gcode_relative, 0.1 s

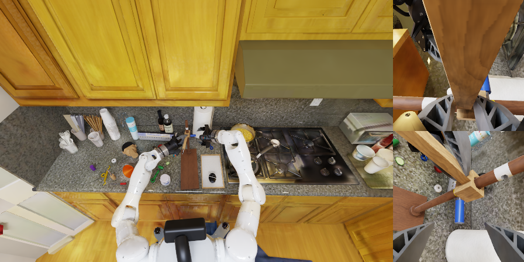R 657 -85 248, 57 59 -57, 71 0 71, 60. L 659 -2 247, 58 -81 1, 3 1 -100, 17. Camera -87 -37 1111, 67 -4 -74, -6 -100 -1

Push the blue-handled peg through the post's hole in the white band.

T1 G91 G1 X0.0 Y0.0 Z0.0 A0.0 B0.0 C0.0 S59.5
T2 G91 G1 X0.1 Y0.0 Z2.2 A0.0 B0.0 C0.0 S0.0
